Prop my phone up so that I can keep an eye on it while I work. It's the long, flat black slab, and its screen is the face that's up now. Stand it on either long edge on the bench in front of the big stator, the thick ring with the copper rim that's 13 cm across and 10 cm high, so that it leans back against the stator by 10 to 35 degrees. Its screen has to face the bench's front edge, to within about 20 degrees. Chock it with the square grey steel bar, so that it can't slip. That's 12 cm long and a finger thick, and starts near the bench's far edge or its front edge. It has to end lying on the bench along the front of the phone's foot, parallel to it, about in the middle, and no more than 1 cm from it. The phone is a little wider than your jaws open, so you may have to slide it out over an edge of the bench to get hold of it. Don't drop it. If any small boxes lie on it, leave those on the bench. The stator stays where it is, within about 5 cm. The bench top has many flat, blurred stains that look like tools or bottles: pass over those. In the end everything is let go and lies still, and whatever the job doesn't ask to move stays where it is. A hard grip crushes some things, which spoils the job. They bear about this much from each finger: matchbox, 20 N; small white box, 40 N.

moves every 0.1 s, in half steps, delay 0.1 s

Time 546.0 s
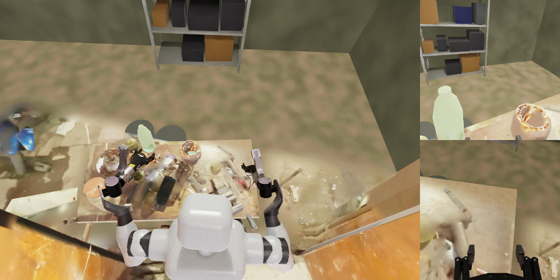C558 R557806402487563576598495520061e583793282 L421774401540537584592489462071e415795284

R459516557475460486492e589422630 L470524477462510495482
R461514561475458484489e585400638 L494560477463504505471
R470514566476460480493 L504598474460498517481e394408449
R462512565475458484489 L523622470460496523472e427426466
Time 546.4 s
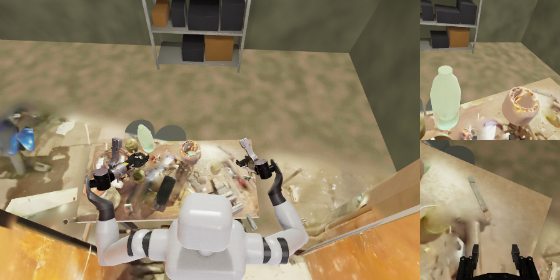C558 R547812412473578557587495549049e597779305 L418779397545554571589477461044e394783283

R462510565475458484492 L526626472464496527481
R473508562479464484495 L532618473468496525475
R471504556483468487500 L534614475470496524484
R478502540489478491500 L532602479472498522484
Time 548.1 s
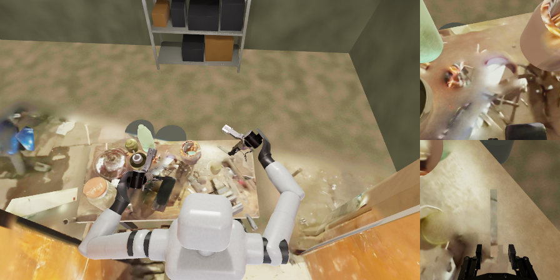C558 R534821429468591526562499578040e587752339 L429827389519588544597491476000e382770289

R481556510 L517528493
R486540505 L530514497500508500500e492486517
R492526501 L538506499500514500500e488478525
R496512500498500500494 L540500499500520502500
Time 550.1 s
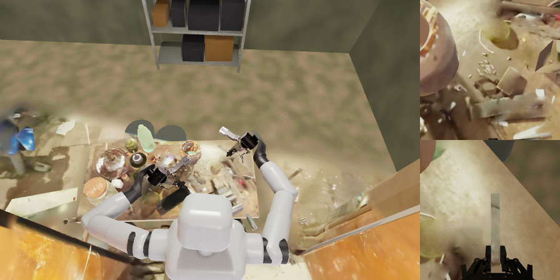C558 R532826430469592525563500578013e582754341 L465828381541588523562491422000e382760311

R498486502 L493462515e491468511
R498496500 L493480507
R498496502 L498492502
hold
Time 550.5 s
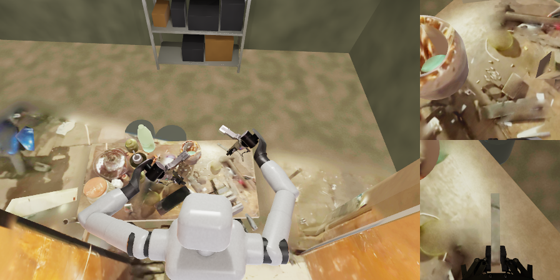C558 R531824431469591525562500578013e583753341 L464822384541588524562492422000e381756313

hold
R498496500
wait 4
R495496490500496500500 L491500489
R488492477500492500500 L482500480496500502500
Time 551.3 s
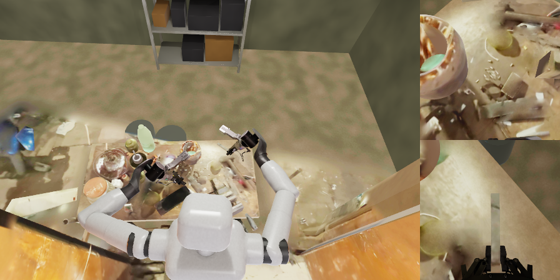C558 R531824431468591525562500578013e583753341 L464822383541588523562492422000e381756313

R476484448500484500500 L461504459492500503500
R466480425498476500500 L448502445492502503500
R458476408498472500500 L434504430490502505500
R456474402500470498500 L426506421488500505500
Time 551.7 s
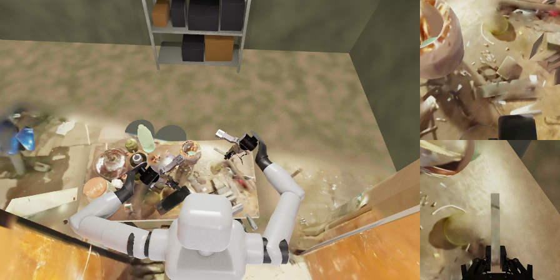C558 R526819420465591521552500586013e589752338 L456821374540590518561489422000e376749306

R454472400500468500500 L423508417487500507500
R452474400500468500500 L421506417487500507500
R445484419500468498500 L423506417485502507500
R435492438500468498500 L421506417485502507500
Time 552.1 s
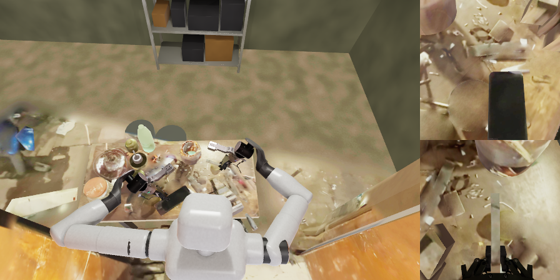C558 R517814402461591514535501594013e596751334 L443822361537592512561485422000e370737295

R418512469502470500500 L428506424488500505500
R404526492502470500500 L434506430489500507500
R401538506500472498500 L452506448492500505500
R401540512500474498500 L469504465494500503500
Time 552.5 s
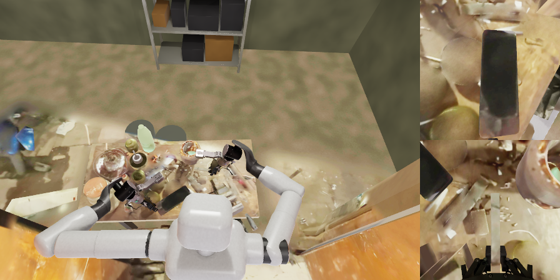C558 R499817395459591505511500599013e587751340 L428823345533594503561481424000e369722285

R423544513500480500500 L485502483
R443548513498484500500 L495500494
R473548512498492498500 L500500498
R485546507
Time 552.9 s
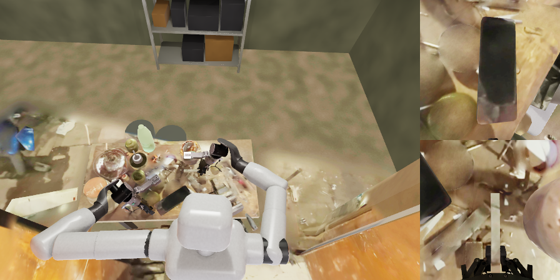C558 R486823398458591499498500600013e572752346 L425823342532595501562480424000e370718283

R497536506
R500528502
R500514500500500500517
R500508500500500500517
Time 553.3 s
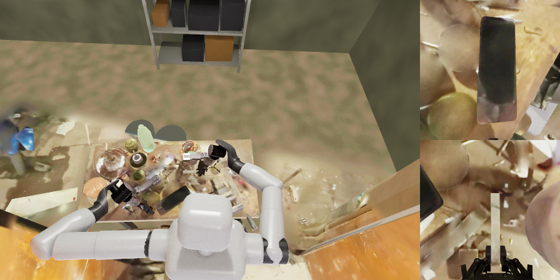C558 R484830399459591498497500600015e568754346 L425823341532595501562480424000e370718283

R500504500500500500513
R500504498
R498504498
R498504498
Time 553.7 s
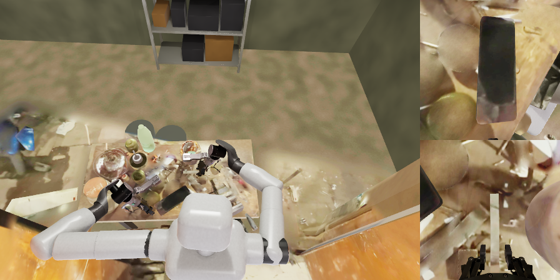C558 R484830399459591498497500600029e568754346 L425823341532595501562480424000e370718283

hold
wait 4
R504494500
R506488499
R501470488500508504500
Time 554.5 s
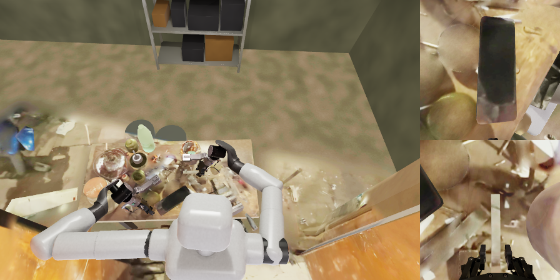C558 R484830399459591498497500600029e568754346 L425823341532595501562480424000e370718283

R496456478497514506500
R481450460493520511500
R472448447492528517500
R465446437490532519500
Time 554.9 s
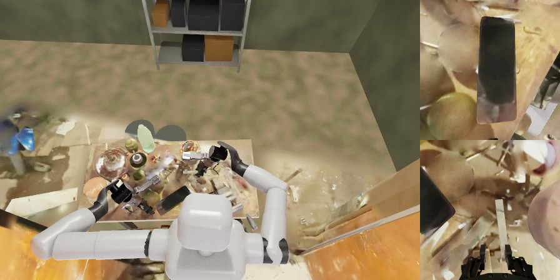C558 R482822394455589502510503599029e574756343 L425823341532595501562480424000e370718283

R464448433490532521500
R461452436488532519505
R465458439486532519505
R466472451481528514509
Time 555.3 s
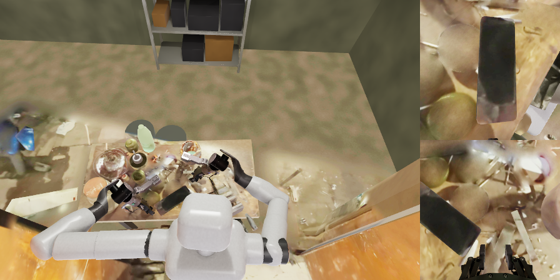C558 R475812382445583508532513594031e577768335 L425823341532595501562480424000e370718283

R481488468477530506507
R487504483472530500511e495488512
R487514491468526499508
R488518499468524499511
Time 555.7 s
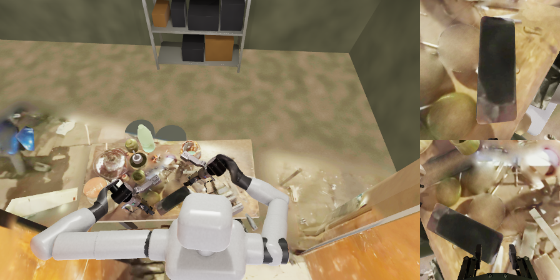C558 R471811376442582505549530582043e577768335 L425823341532595501562480424000e370718283

R486518499468524499507e477500508
R486520499468524499510e485486515
R488518501470524499507
R490518501472522498507
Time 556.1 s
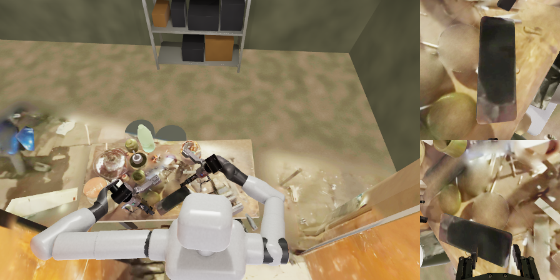C558 R468814375442582496560546565053e573768337 L425823341532595501562480424000e370718283

R488516499474520498500e490478517
R492510501482516498500e498474518
R499508506490510497500
R500504504494504499500
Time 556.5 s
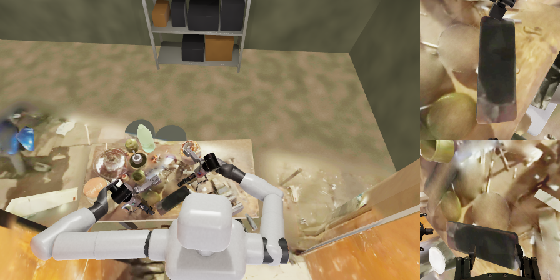C558 R466817374442581489569556546059e571765339 L425823341532595501562480424000e370718283

hold
hold
R498496500
R498496500
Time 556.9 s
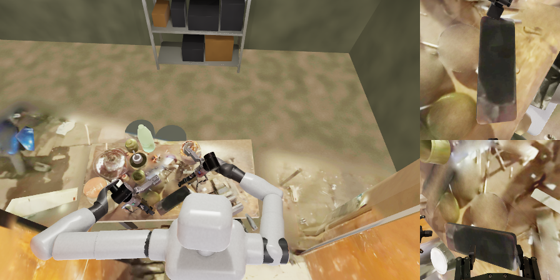C558 R466818375442581488570556544059e571765340 L425823341532595501562480424000e370718283

hold
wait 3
R500508500 L500508498
R500518500 L500520498
R502530500 L500530498
